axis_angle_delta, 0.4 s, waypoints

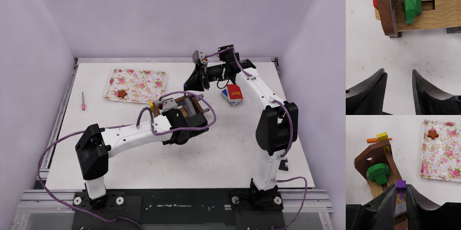R 392 -36 237, -2 96 -29, 100 1 -2, 11. L 223 29 147, 62 22 -76, 34 -94 1, 38. Camera -189 24 952, 53 -1 -85, 0 -100 0

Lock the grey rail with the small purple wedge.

right position: -0.1 0.0 -0.1; rotation: -0.20 0.97 -0.10 0.4; gripper: 0.0
left position: 2.6 1.9 -2.3; rotation: 0.21 -0.70 0.68 6.1
